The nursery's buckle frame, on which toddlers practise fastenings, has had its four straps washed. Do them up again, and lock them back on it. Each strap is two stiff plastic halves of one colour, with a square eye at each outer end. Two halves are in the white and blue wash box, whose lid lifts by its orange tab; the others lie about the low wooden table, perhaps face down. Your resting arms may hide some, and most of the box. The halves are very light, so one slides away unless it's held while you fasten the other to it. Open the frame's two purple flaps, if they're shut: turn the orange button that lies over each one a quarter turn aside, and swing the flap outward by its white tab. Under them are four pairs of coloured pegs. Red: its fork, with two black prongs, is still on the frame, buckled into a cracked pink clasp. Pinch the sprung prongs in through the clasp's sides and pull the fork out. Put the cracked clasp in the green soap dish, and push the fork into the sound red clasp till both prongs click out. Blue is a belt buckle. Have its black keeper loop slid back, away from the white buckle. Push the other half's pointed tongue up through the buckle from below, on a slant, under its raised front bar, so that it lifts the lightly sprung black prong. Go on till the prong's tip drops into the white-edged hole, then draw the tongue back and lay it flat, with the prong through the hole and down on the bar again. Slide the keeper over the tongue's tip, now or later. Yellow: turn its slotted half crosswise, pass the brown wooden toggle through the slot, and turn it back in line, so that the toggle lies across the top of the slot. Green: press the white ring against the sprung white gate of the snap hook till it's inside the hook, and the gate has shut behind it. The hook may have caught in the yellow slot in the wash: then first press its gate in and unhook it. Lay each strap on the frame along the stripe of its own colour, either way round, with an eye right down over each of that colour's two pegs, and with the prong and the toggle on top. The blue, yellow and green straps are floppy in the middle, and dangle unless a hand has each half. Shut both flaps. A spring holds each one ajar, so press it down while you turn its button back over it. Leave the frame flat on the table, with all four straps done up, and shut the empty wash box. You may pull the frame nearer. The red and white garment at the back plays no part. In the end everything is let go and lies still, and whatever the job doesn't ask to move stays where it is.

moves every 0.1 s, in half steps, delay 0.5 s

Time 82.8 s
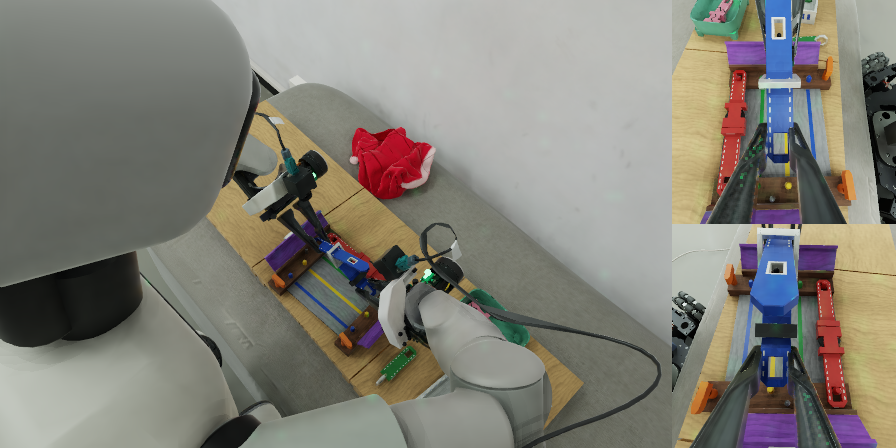C557 R511655331436550558567502574018e535602277 L498650343562553442432499427016e437602364

R506486494476500476490 L489498511519500523490e506464509
R506480497475500471490 L496490507521500522490e511458506
R507480496475500471490 L497488503521502522490
R506480497475498471490 L499486501521500522490
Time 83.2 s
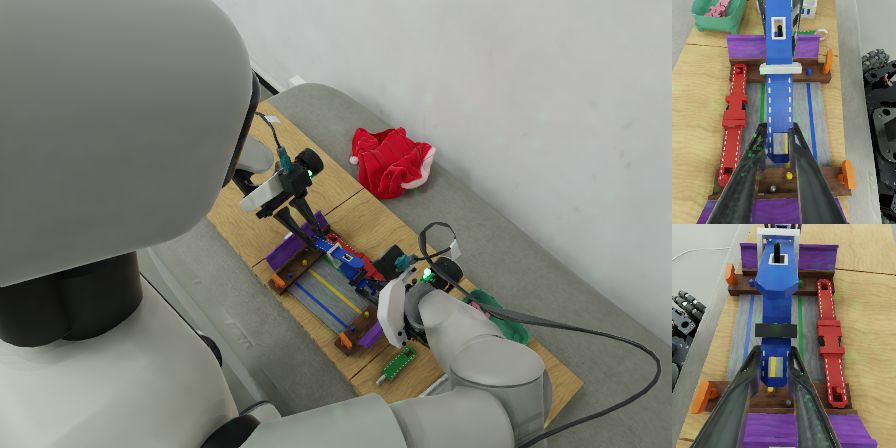C557 R511655331436551557567501574018e535601277 L496651345562553442432499427016e436602365

R501480499475498471490 L500486500521500522490
R496498496485498484490e500494503 L496502496510502513490
R492518491493498498490e503520494 L494518491500502506490
R492528486494500506490 L492528491496500504490
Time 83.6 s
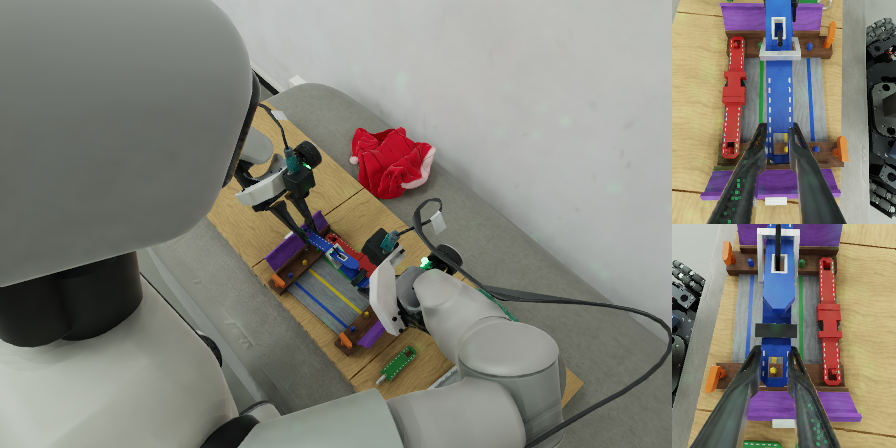C557 R512653330447570547568502573018e535594278 L494651347552569450432499427016e436596366

R492526489 L492526491496500504490
R490528490494500503490 L489526491496500504490
R492526489494500503490 L490526490496500504490
R492526489496500504490 L492526491496500504490
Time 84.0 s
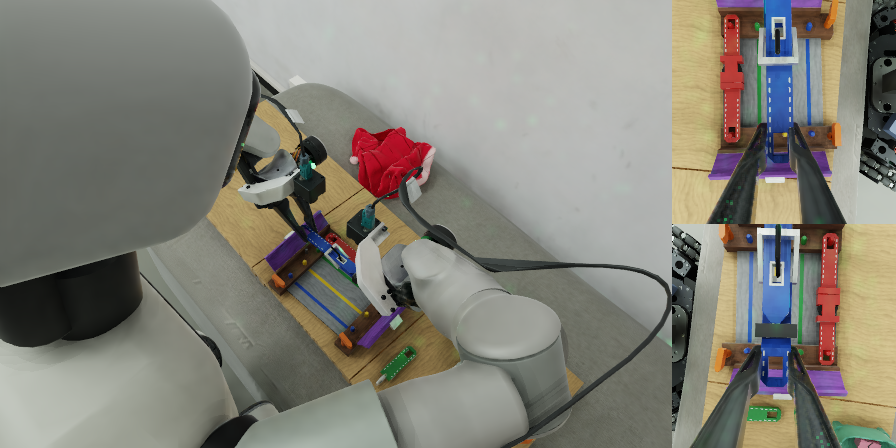C557 R512652329457583536567503574018e535589280 L493651347542580457432497427016e438593366

R493520490 L493520493
R493518490496500501490 L493518493497500503490
R493518493494500503490 L493518493
R493518493 L493518493497500503490
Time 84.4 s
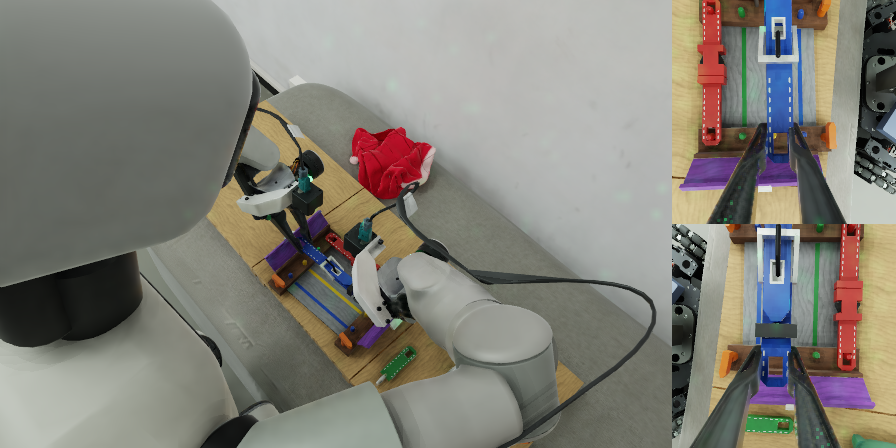C557 R510657327455583533567507574018e535593280 L491656345540580455432493427016e439596365

R494516491 L494516494496500504490
R494514491496500501490 L494514494
R494514494 L494512494
R496512496 L494512497499500501490
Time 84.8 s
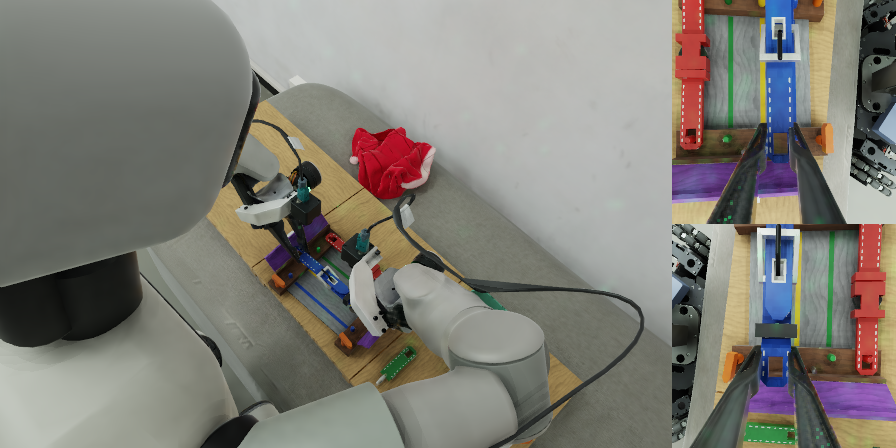C557 R509660326453582532567510573018e534596280 L490660344539580454432491427016e440598365

R497512494499500501490 L497512497
R497510494e500514494 L496510496497500503490
R496510493496498501490 L496508496
R497508494 L497508497
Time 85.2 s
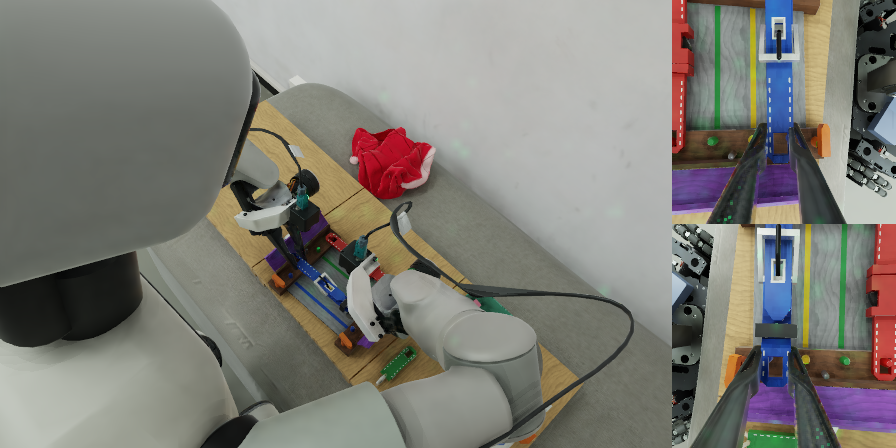C557 R508664325452582530567512573018e534598281 L489663342537579452432488427016e440600364

R497508497 L497508497
R497506497 L497506497
R499506496 L497506497499500501490
R499508496499500501490 L497506497e510498499
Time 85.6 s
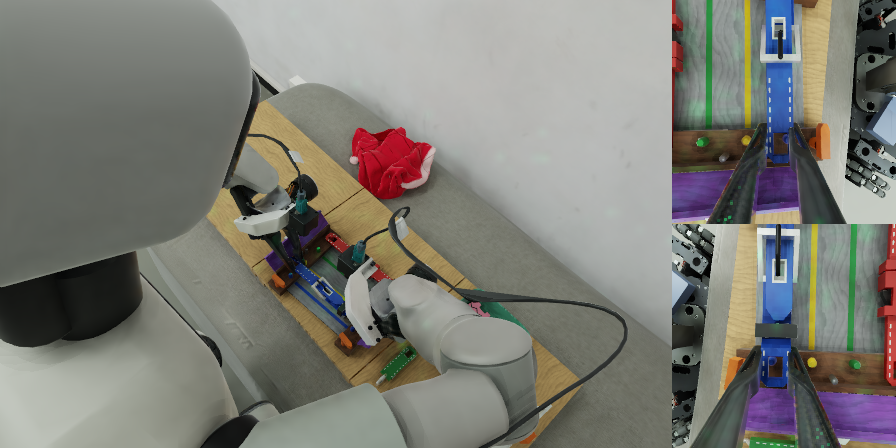C557 R507665324451582530567514573018e533600281 L488665342537579451433486427016e441601364

R499508496 L497506497e510496499
R496506496 L497506500499500501490
R496506496 L499506499
R496506496 L497506497
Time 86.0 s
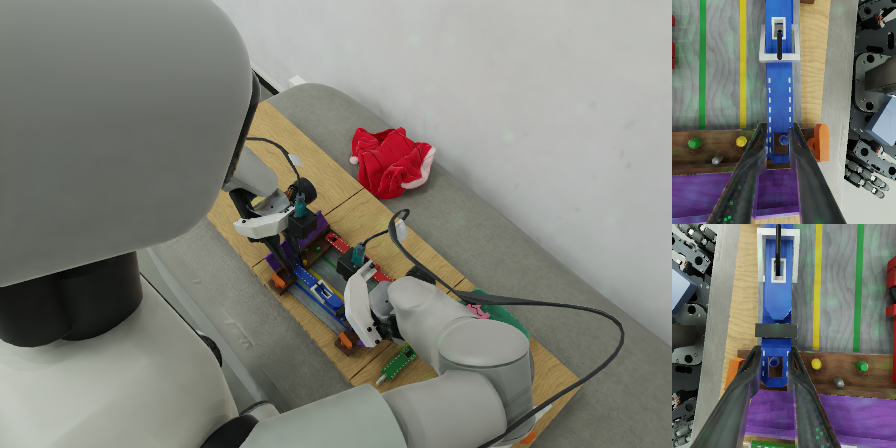C557 R507667324451582529567515573018e533601281 L488666341536579451433486427016e441602363

R499506496497500500490 L497506497
R499508496 L497508497
R497506497 L497506497499502501490
R497504497
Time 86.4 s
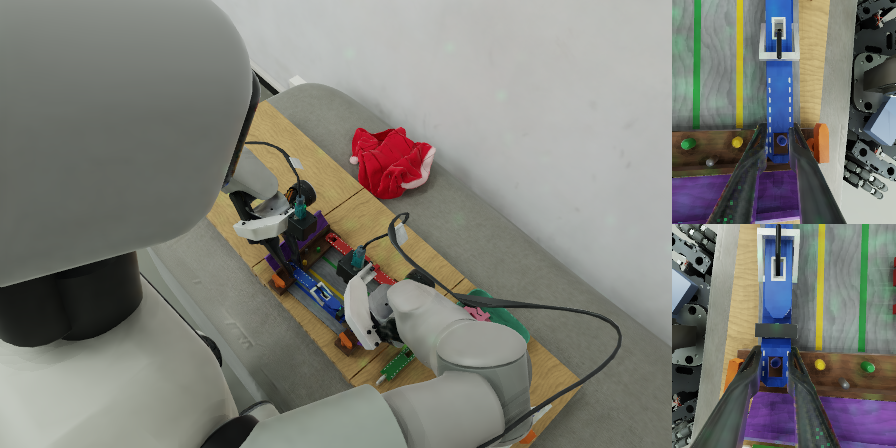C557 R506668323450582529567515573018e533602281 L487667341536579450433484427016e442602363

hold
hold
hold
R500506497 L499506501
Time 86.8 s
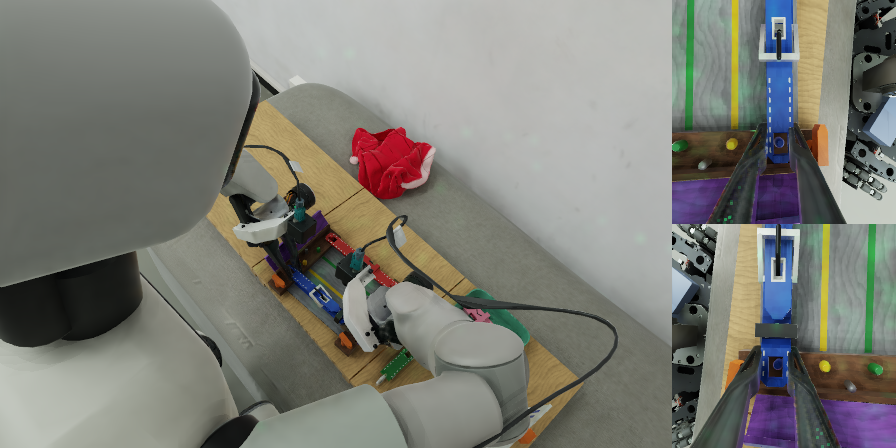C557 R506669323450582528567516573018e532603281 L487668340535579450433484428016e442603363

R500510497499496499490 L499512501
R501516499 L499516499
R500522500 L499520499
R499514499499500501514 L499512499500500500514
R500504497 L499504499499500501505
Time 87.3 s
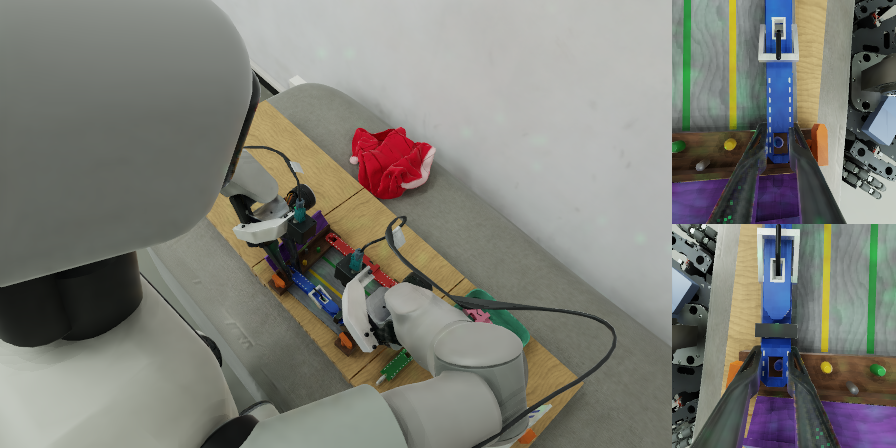C557 R506670323450582528567516573018e532603281 L487669341535579449433483428016e443604362

hold
R500500500500500500491
R500500500500500500491
R500500500500500500495
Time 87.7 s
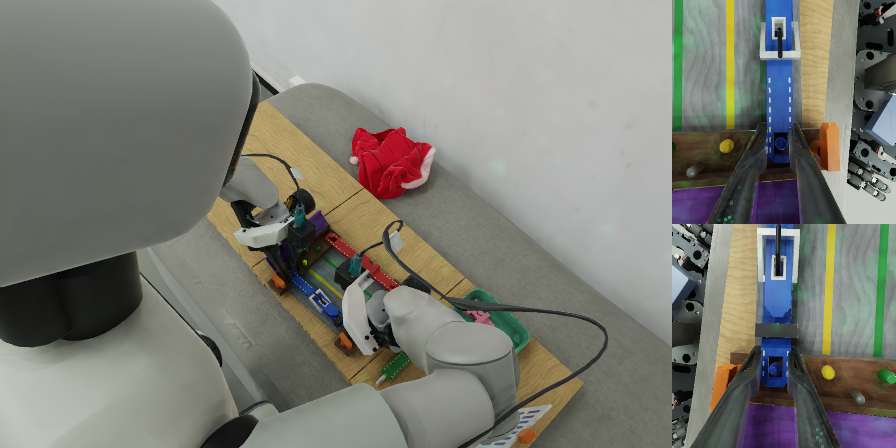C557 R506673323450582527566516574019e531605282 L486672340535579449433483428017e443606362

hold
hold
hold
R493500504
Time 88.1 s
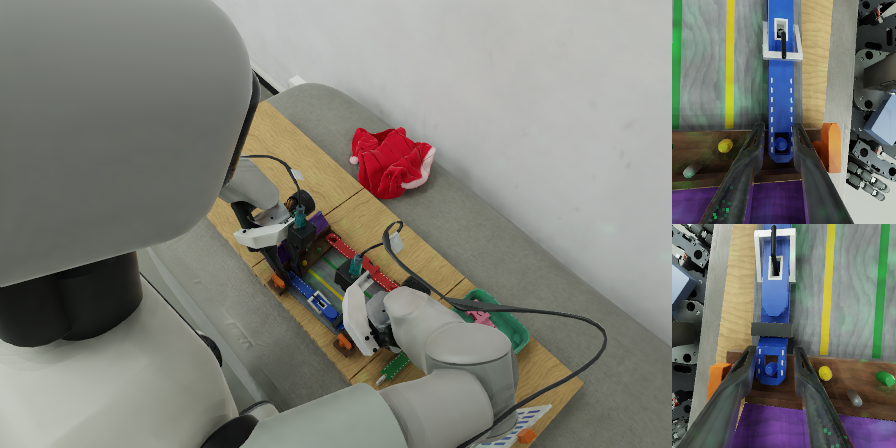C557 R506673323450582527566516574024e531605282 L486672340534579449433483428020e443606361

R487500510
R486500514
R487500515
R486500514
R486500514
R494486508 L500488503
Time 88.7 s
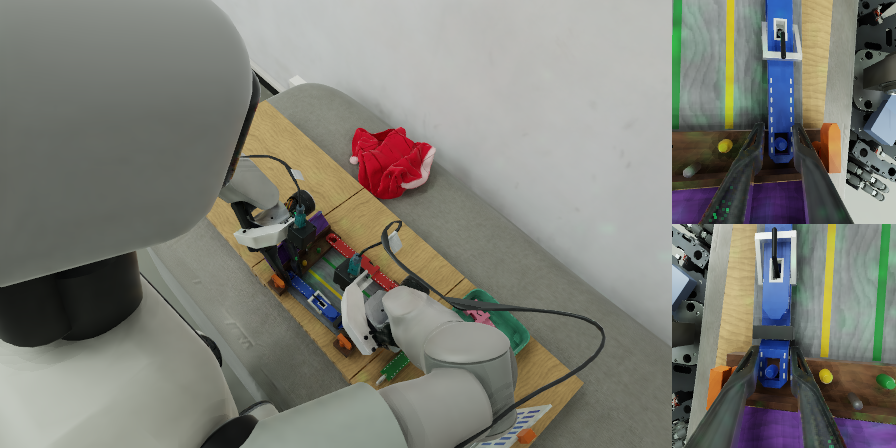C557 R505673323449582526566517574022e530606283 L486672340534579449433483428020e443606361

R501474501 L499476504
R508460500 L497462508
R510454499 L496454510
R511446500501502499506 L494448511501500499508
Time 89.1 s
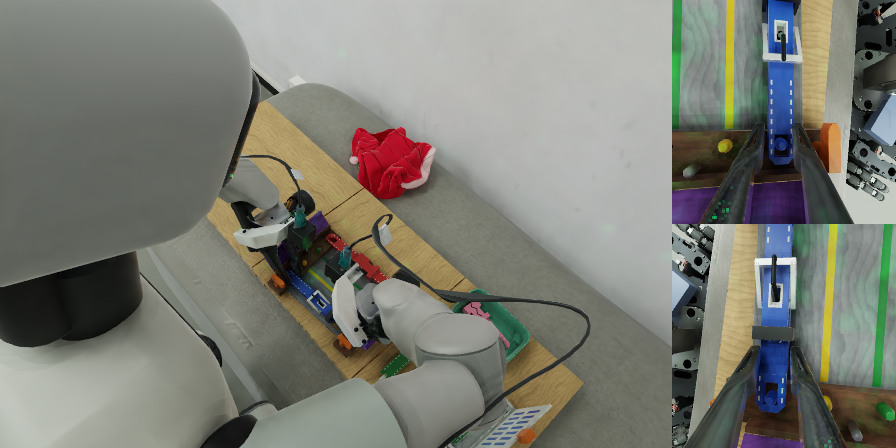C557 R502673326449582526565517574022e530605284 L486672340534579449433483428020e443605362

R513442499501502499506 L493444513501500499508
R508464500 L497466508
R504488501 L500490506
hold
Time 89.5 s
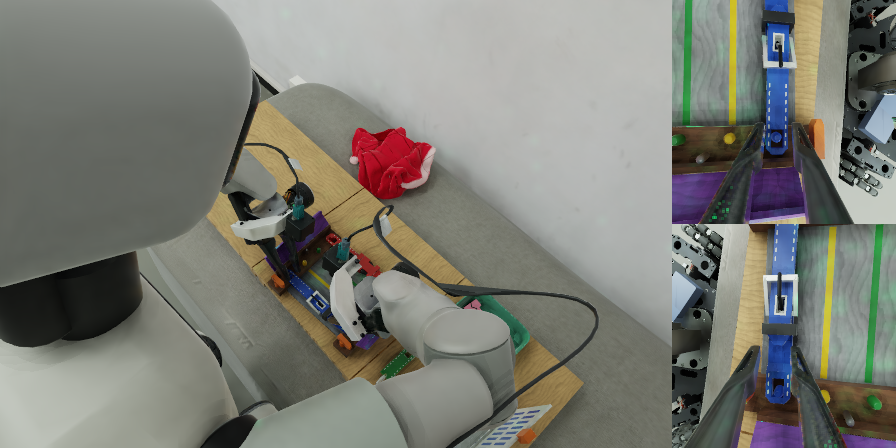C557 R502666326449582526565517574021e531601283 L486665341534579448433482428020e441601364

hold
hold
hold
hold
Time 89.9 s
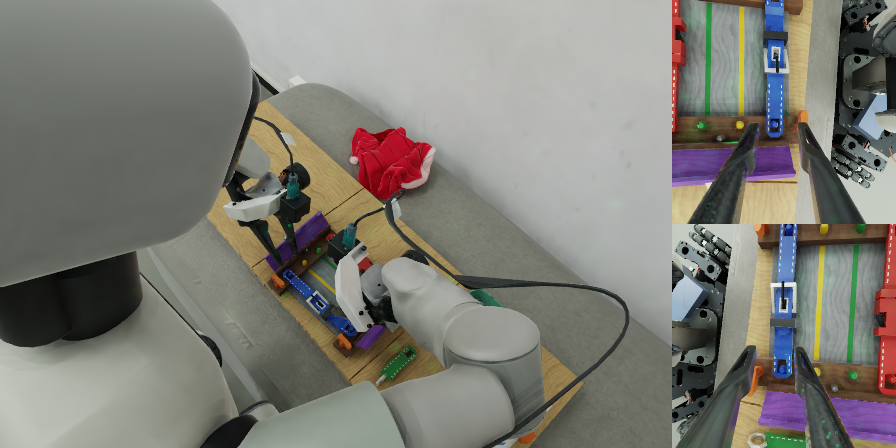C557 R503659325450582527566517573026e534596281 L485658343535579449433483428028e438596365

hold
L504500501499494499500e497502500
L514498509493478493500e490508501
L525498520485456487500e482516501
L532498539480436483500e473522501
L527502563480420483500e466526499
L513508591483406483500e459526498
L488516614487396487500e453526495
L457524631493392496500e451524492
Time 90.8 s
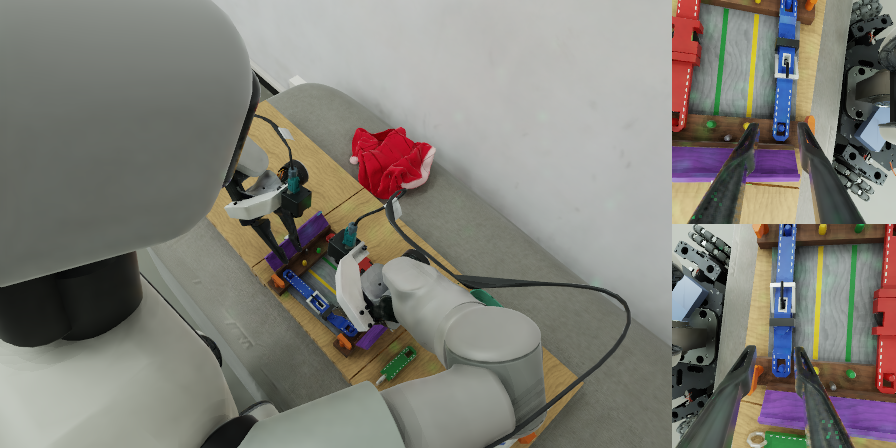C557 R504659325450582527566516573026e534596281 L488657345548573452445482418028e435597365

L421532637500392503500e449520491
L388538631504394510500e451516489
L362538614508400517500e452512488
L351530591510412524500e456508487
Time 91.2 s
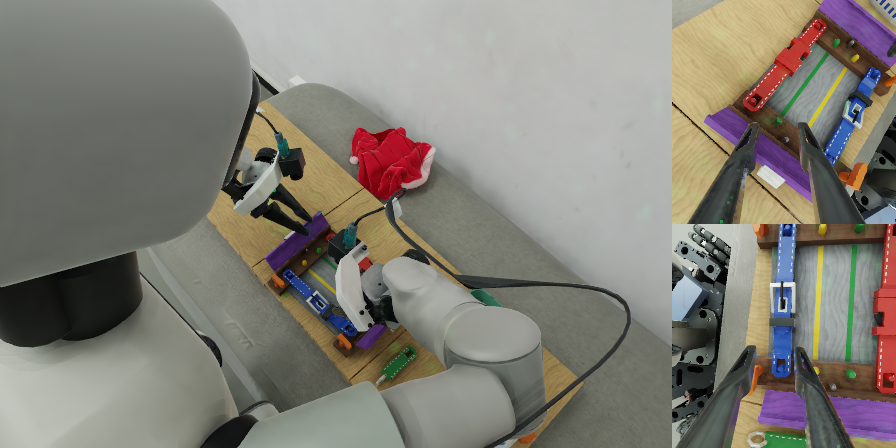C557 R504659325450582527566516573026e534596281 L492658361576562482497475403028e429602365

L355522565508426526500e461502488
L372516543507440524500e470500490
L402510525505456520500e479500493
L443504513504476513500e487500496
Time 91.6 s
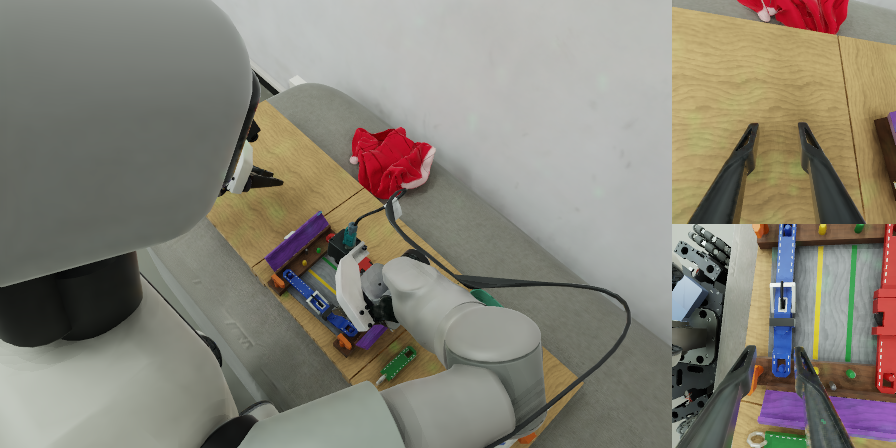C557 R504659325450582527566516573026e534596281 L473664389564563543569478431028e419605363

L479502504500492506500e496500499
L494500500
hold
hold
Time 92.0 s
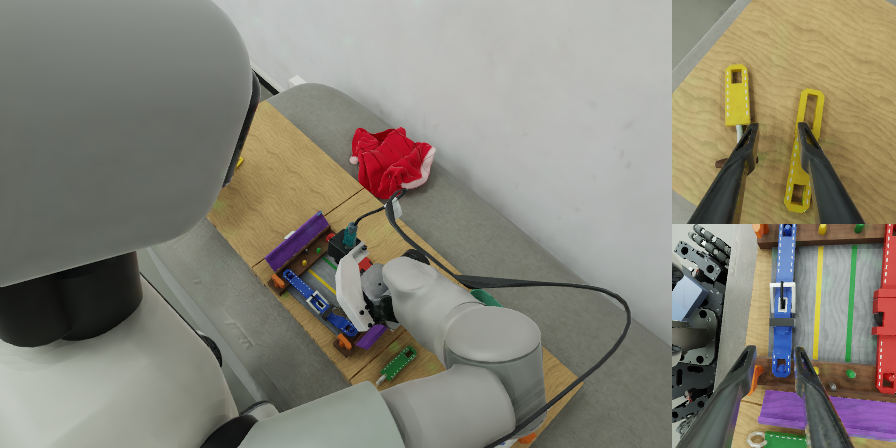C557 R504659325450582527566516573027e534596281 L445669402522568570596496474028e412606361

hold
L501508507
L503516514
L505520514
